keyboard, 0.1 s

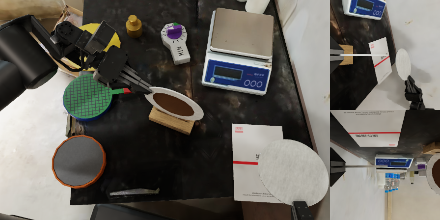R 291 607 3, 0 16 99, 0 -99 16, 3. L -46 575 277, 82 47 -34, -38 1 -92, 3. Camera 719, 0 93 36, 100 0 0

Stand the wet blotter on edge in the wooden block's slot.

R> x3 L> f5 x3
